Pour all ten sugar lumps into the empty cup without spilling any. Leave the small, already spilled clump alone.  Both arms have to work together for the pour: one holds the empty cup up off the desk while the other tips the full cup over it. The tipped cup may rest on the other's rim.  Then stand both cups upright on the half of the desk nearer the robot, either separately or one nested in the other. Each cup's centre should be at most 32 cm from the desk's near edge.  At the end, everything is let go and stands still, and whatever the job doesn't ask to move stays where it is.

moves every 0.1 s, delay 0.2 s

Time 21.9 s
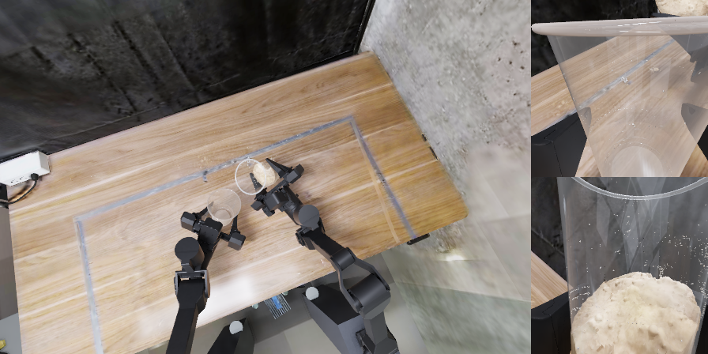C573 R495686317435477573568439541065 L470703288531533589592513463071

R501501499502501497500
hold
hold
hold
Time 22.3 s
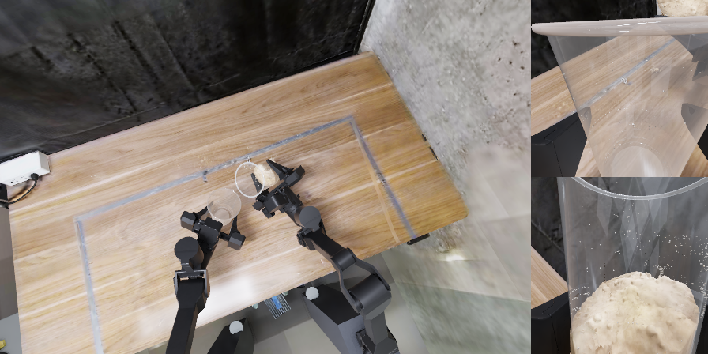C573 R495686317436476573564432535065 L470703288532533589592514462071

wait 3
R499501499503499493500 L498501498498500503500
R498500498506497486500 L495500497495499507500
R497499497509497483500 L494500497494499509500
R497499497509498484500 L495499497494500508500
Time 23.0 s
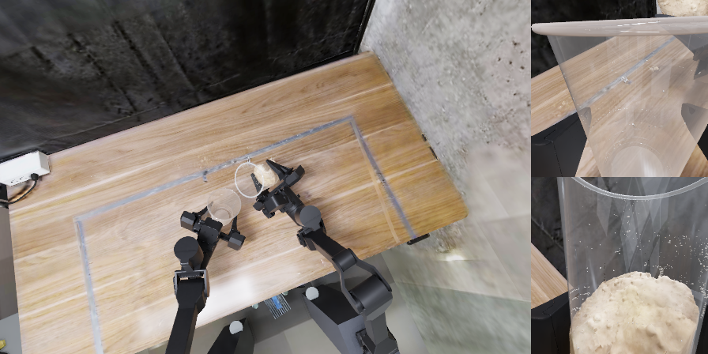C573 R495686316433478571560428535065 L469703288531535588591515462071

R495496496509498484500 L496498497495500507500
R495494497508499484500 L496499497496500506500
R494492496508499484500 L496500498496499505500
R495492496508499484500 L497499498497499505500
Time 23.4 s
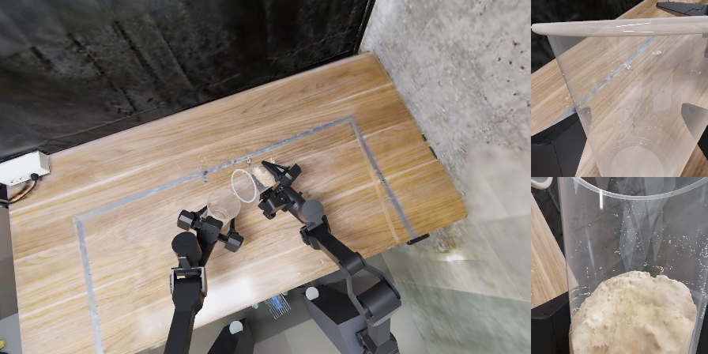C573 R493686315427487566540413527065 L467703287527545585589522461071

R494491495508499483500 L497499498497500504500
R494490495508499483500 L498499499498500503500
R493490495508499483500 L499499499498500502500
R493490495508500483500 L499499499499500503500
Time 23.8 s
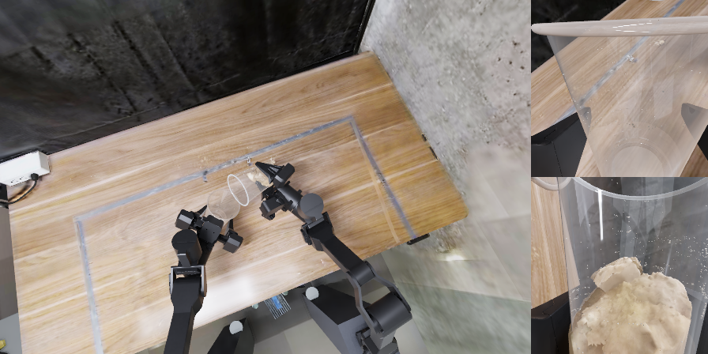C573 R490683313423497564518403518065 L466703286523550583588526460071

R494490495508500484500
R494491495507500485500 L499500500499500501500
R495492497507500487500
R496493497506501488500
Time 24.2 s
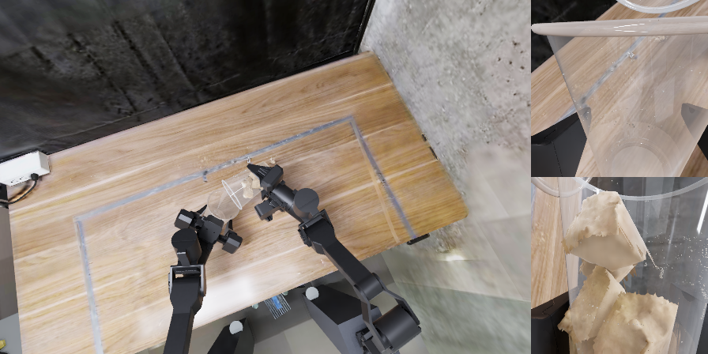C573 R487679311423508563495400507065 L466702286522552583587528459071

R496494497505501489500
R496493497505501489500
R496494497505501490500
R496494497505501490500
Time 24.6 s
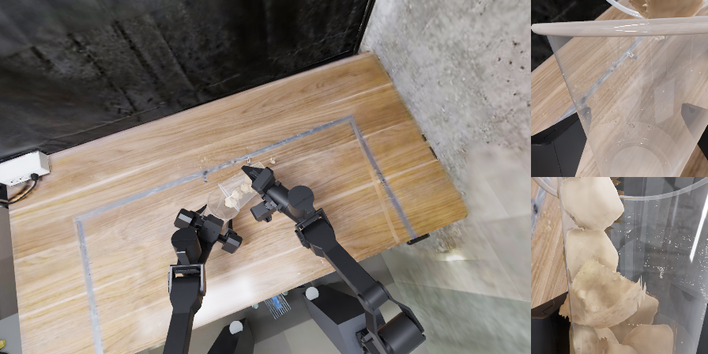C573 R485677309425516564479402500065 L466702286522552582587528459071

R497494498505501491500
R496494497505500492500
R498498499503500495500
R498498499502501495500
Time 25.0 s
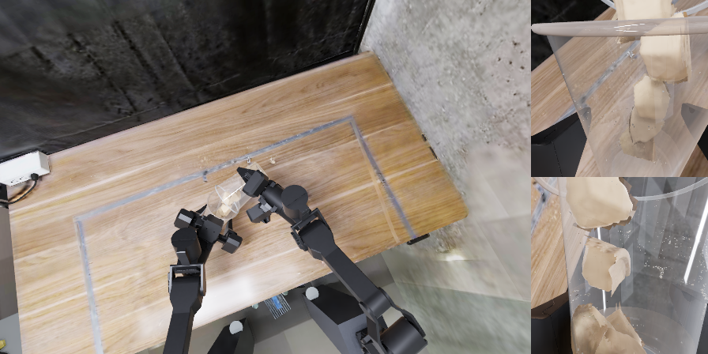C573 R484675308428522566466406493065 L466702286522553582587528459071

R498498499502501494500
R497497498503501494500 L501500500
R498497499503501495500 L501500500501500499500
R498497499502500495500 L502500500502500498500
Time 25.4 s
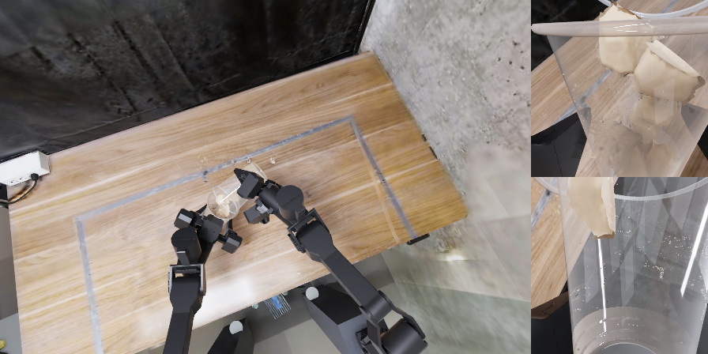C573 R482674307430525567459410490065 L466702286522553582587528459071

R498497498502500494500 L501500501502500498500
R499498499502500496500
R498498499502501497500 L501500501501500498500
R499498499502501496500 L501499501502500497500
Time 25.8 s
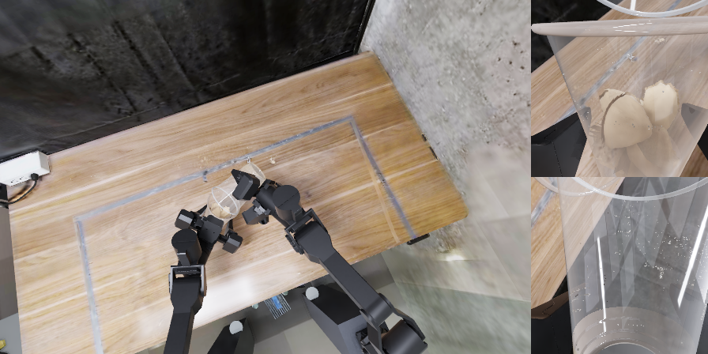C573 R481672306432527568452413487065 L466703286523551583587527459071

R498498499502501495500 L502501501502500496500
R499497500502500497500
R499498499502500497500 L501500501502500498500
R499498499502501496500 L502501501502500497500
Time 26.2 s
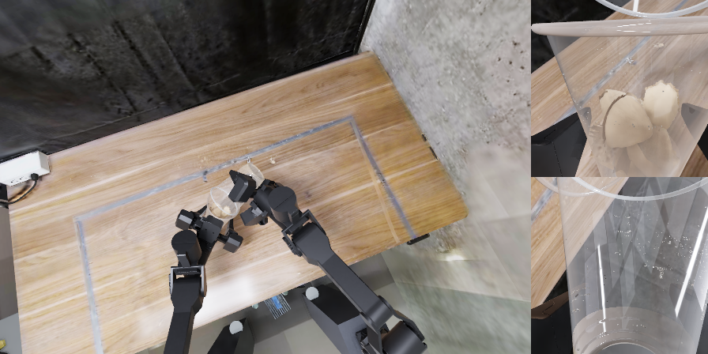C573 R481671306434529569448416485065 L467703286525548584588524460071

R499497499502501495500 L503502501502500497500
R499498500501500497500 L503501500
L501500500
hold
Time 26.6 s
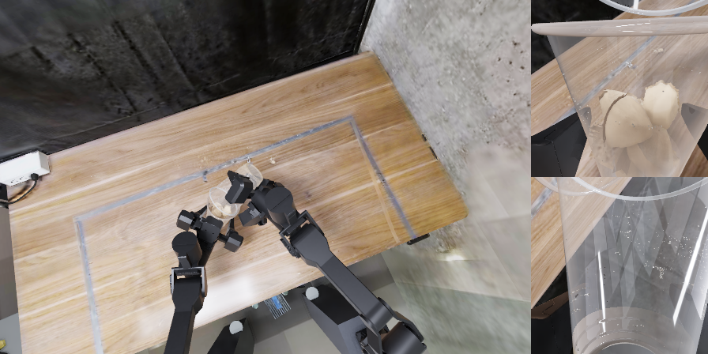C573 R480670306436530570444419483065 L467703287526545586589523461071

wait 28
R505499503496502506500 L498501499
R509500505492503511500 L497501498501499499500
R511501506489503514500 L495501497502498498500
R511504505489503514500 L493500496503496498500
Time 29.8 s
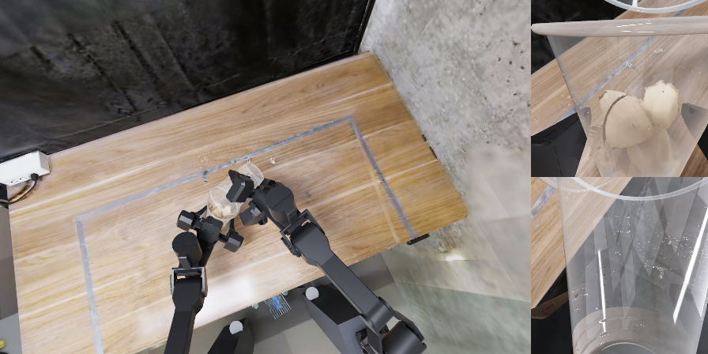C573 R481671306436530570446417487065 L467703286526545586589522461071

R509507502490503515500 L492500495503495497500
R508510501490503515500 L491500496504494497500
R506513499489503514500 L492501496504495497500
R505513497489503514500 L492500496504495497500
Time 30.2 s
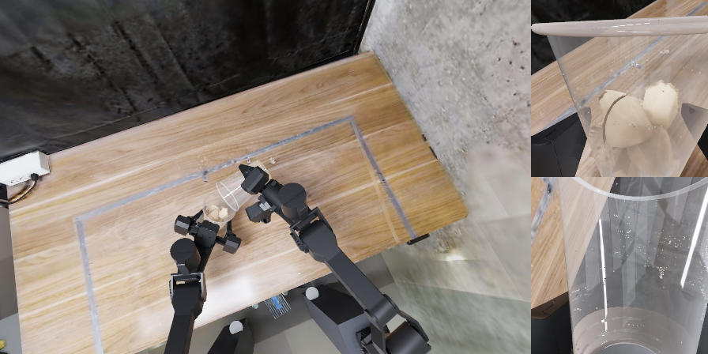C573 R486672309434527570464407502065 L464704285523541589592521467071

R504512497490503514500 L491500495504494497500
R502512497490503514500 L491500495504494497500
R502512497489503515500 L492501495504494497500
R502513497489503515500 L492500496504495497500
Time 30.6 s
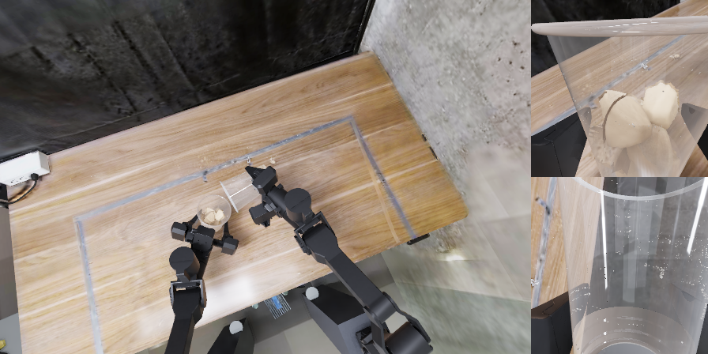C573 R488677308432524569484403517065 L461704283517535592595518475071

R502514497489503514500 L492500496504495497500
R501514497489503514500 L492500496504495497500
R501514497490503514500 L492502495503494496500
R500514497490503514500 L492502495503494496500
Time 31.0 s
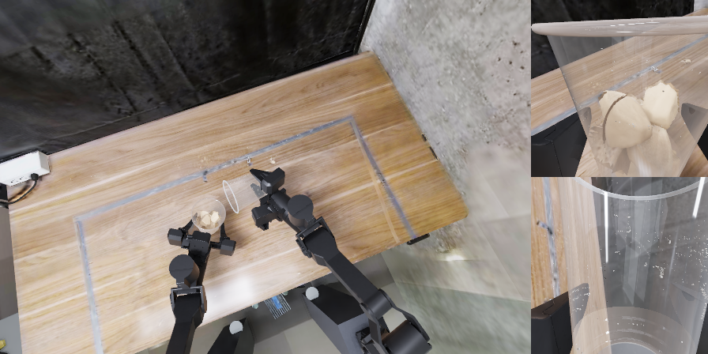C573 R489682307431520570504405532065 L458705282512529595597516483071

R500514497489503514500 L492502495504494497500
R500514497489503515500 L492501496504494497500
R501515498489503515500 L491501496504494497500
R500515498489503514500 L491501496504495497500
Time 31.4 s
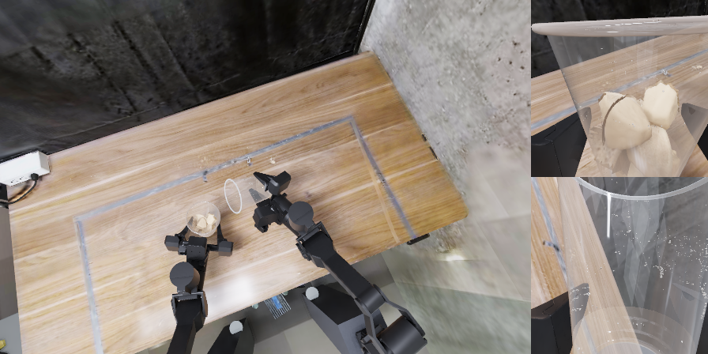C573 R490687306431517570524414544065 L455705280505524597599512492071

R500513498489504514500 L492501496504495497500
R500514497489503514500 L493502495504494497500
R501514498490503514500 L492503495504494496500
R500513498490503514500 L492504496503494496500
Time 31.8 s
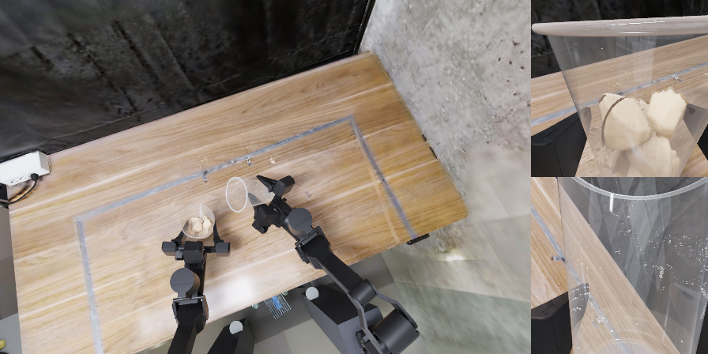C573 R490693305432513572543428555065 L452706278498519598600508500071

R500514498489504515500 L492504496503495497500
R500514499489504515500 L493503496503495498500
R500514499489503514500 L494505496503496498500
R500514499490503514500 L494505497503497498500
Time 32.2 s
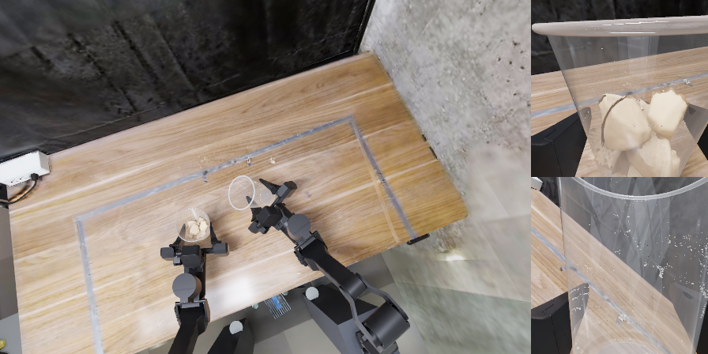C573 R490698304433510573559447561065 L449707276491515599600504508071

R499514498490503514500 L495506497
R499514499489503514500 L495506498501499499500
R499514499489503515500 L496507498
R500515499489503515500 L498509498
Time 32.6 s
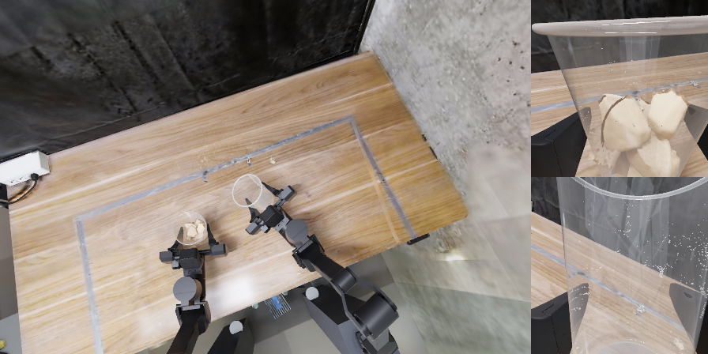C573 R491704304435508576570469564065 L447710275488512599599502512071

R500514499490503514500 L499509499
R499514499490503514500 L499509500
R500514500493502509500 L499509500
R500513500497501503500 L499508500
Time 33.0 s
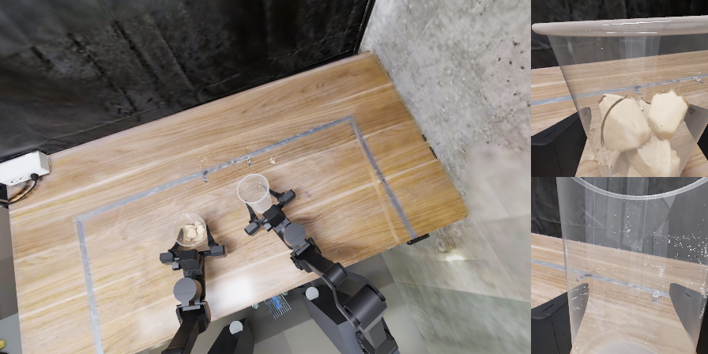C573 R491710304437506578577493563065 L446713275487512598599501513071

R500508500 L500504500
R499508500 L499504500
R499508500 L500504500
R499508500 L500504500
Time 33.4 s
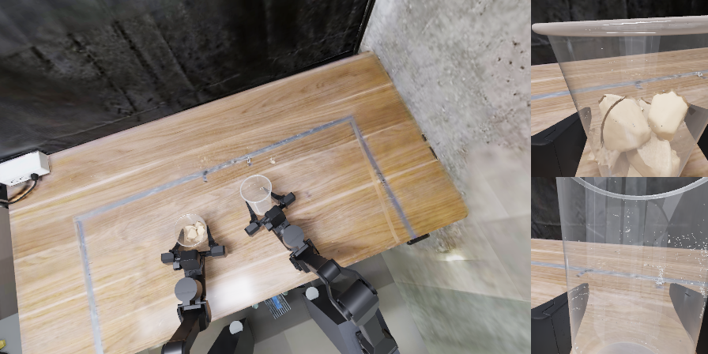C573 R491715303438507578579500562065 L445716275487512598599501513071

R499508500 L500503500
R499507500 L500502501
R499507500 L500503500
R500505500
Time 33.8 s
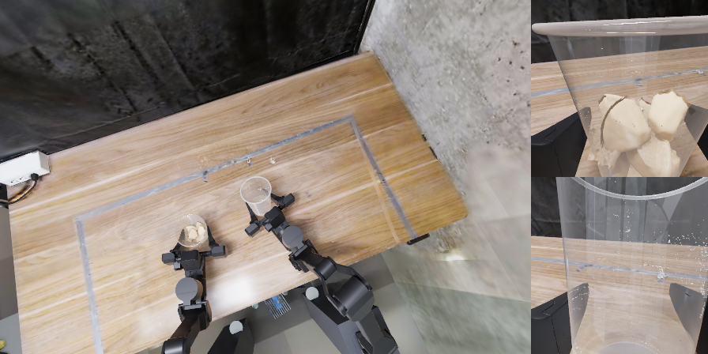C573 R491718303438507578579500562065 L445718274487512598599501513071

R499503500
R500503501 L500500500
R500503501 L500501500
R500504500 L500502500
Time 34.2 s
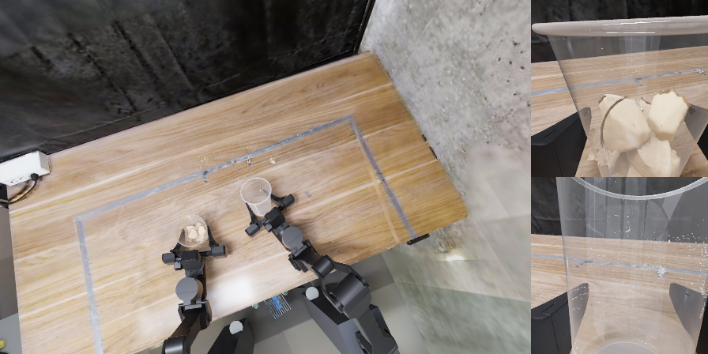C573 R491721303438506578579500562065 L445718275487512598599501513071

R501503499
R501502498
R502502497
R502502497499500499500
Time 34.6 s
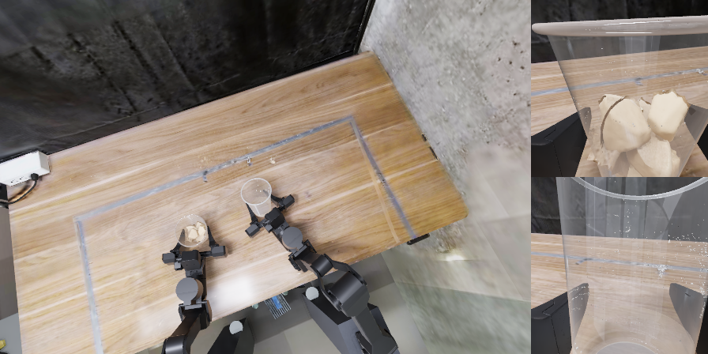C573 R491722303438506578579500562065 L445718275487512599599501513071

R503502497
R502503496
R503504497
R502503497
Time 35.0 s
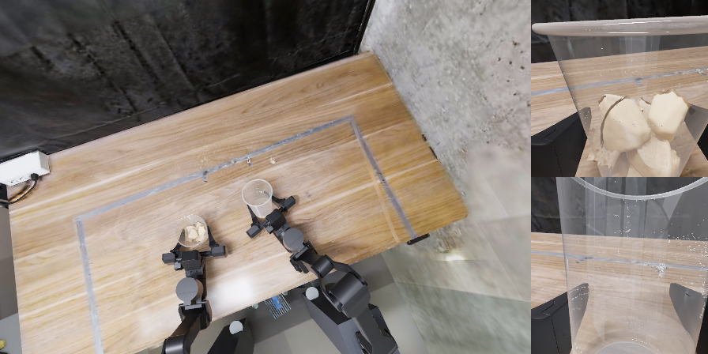C573 R492722302438507578579500562065 L445718275487512599599501513071

R502503497499500499500
R502504497
R502504498
R501503499
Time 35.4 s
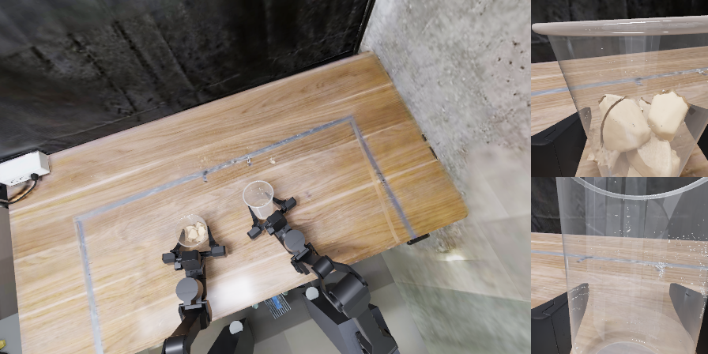C573 R493722301438507578579500562065 L445718275487512599599501513071

R501503499
R500503499
R500503499
R500503499
R500503499
R500503500
R500503499
R500503500
R501503500
R500503499
R500503499
R500503500
R500503500
R501503499
R502503498499500499509
R503503497
R503504496
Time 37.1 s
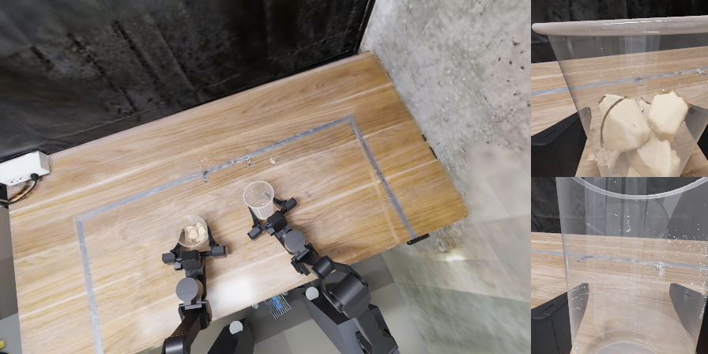C573 R493722301438507578579500562065 L445718275487512599599501513071

R503504495
R503503496
R503503496
R503503496
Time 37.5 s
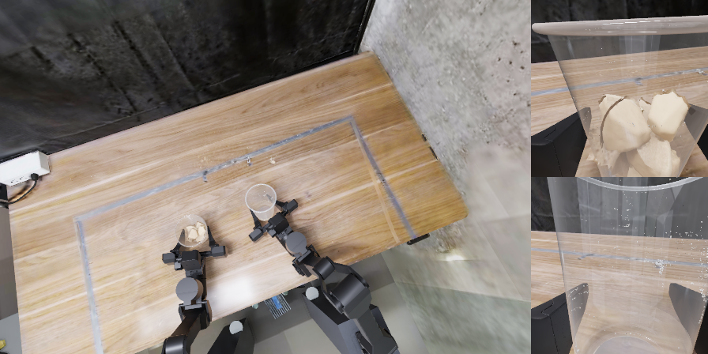C573 R494722299438507578579500562066 L445718275487512599599501513071

R503502496
R502502497
hold
hold
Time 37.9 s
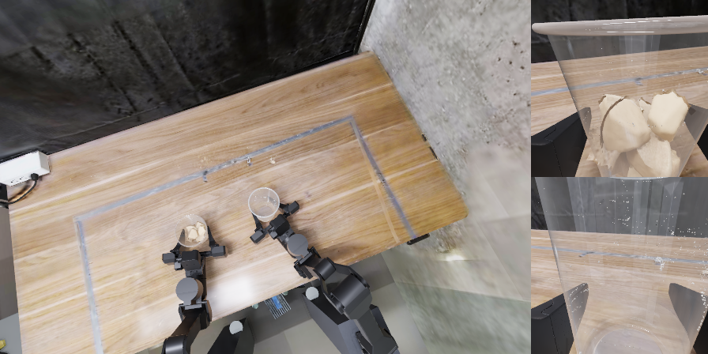C573 R495723298438508578579500562066 L445718275487512599599501513071

hold
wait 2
R500501500500500500520 L500500500500500500516
R500500500500499500520 L500500500500500500516
R500500501500500500512 L500500500500500500510
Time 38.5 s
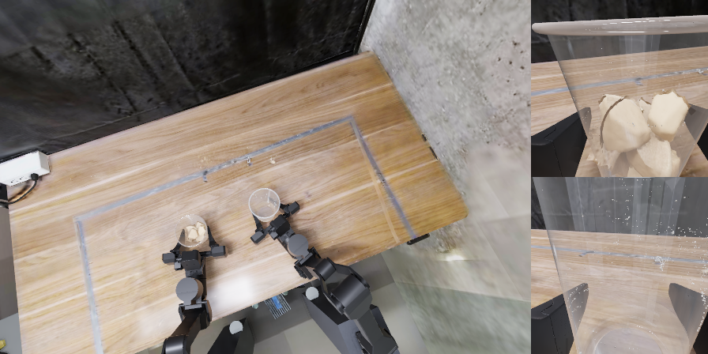C573 R495723298438508578579500562070 L445718275487512599599501513073

hold
hold
hold
hold
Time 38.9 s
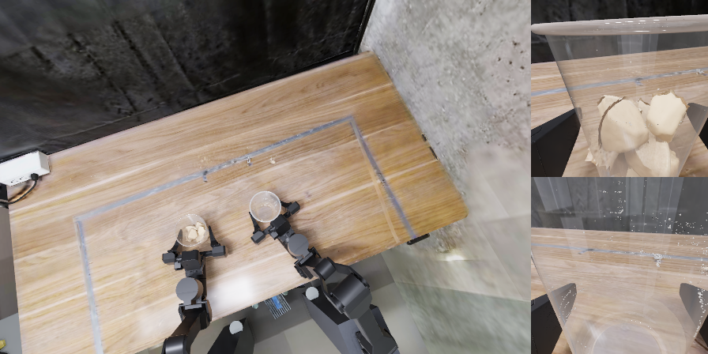C573 R496724298438509578579500562086 L445718275487511599599501513086

hold
R503499495499500499500 L500499496498500500500
R507498490498500498500 L501499491497500500500
R509498488497500497500 L502499488497500500500
R510498489497500497500 L502498489497500500500
R508499491497500498500 L501498491
